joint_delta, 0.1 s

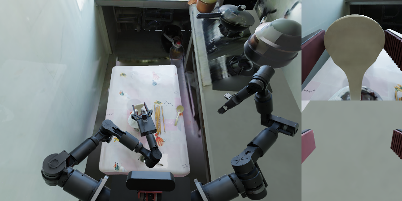R joints -50 28 120 -113 89 142 12, 443 -433 405, 25 -1 -97, 61 -77 17, 86. L joints 11 102 -1 -84 -6 135 -113, 486 92 331, 93 33 -14, 33 -94 -6, 70. Camera -117 -5 1370, 53 2 -85, 3 -100 0

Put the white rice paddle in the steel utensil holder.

L543523562551521483456495
